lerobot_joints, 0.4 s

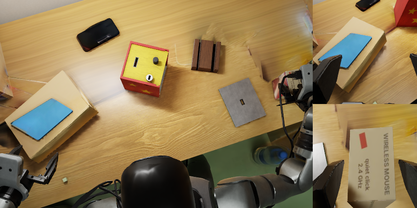R joints -10 -61 -29 13 21 61 47, 260 -418 85, 64 -3 -77, -4 -100 1, 63. L joints 31 66 102 -38 -55 87 -65, 159 281 230, 74 -31 -59, -35 -93 4, 82. Camera 97 10 942, 19 -3 -98, -15 -99 0
{"right_j1.pos": -9.9, "right_j2.pos": -61.3, "right_j3.pos": -29.0, "right_j4.pos": 12.8, "right_j5.pos": 21.4, "right_j6.pos": 61.0, "right_j7.pos": 47.1, "right_grip.pos": 77, "left_j1.pos": 31.0, "left_j2.pos": 66.4, "left_j3.pos": 101.9, "left_j4.pos": -37.9, "left_j5.pos": -55.1, "left_j6.pos": 87.0, "left_j7.pos": -64.9, "left_grip.pos": 100}

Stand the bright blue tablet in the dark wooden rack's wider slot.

{"right_j1.pos": -5.3, "right_j2.pos": -66.2, "right_j3.pos": -35.2, "right_j4.pos": 7.7, "right_j5.pos": 23.8, "right_j6.pos": 66.9, "right_j7.pos": 50.9, "right_grip.pos": 79, "left_j1.pos": 31.0, "left_j2.pos": 66.4, "left_j3.pos": 101.9, "left_j4.pos": -37.9, "left_j5.pos": -55.1, "left_j6.pos": 87.0, "left_j7.pos": -64.9, "left_grip.pos": 100}
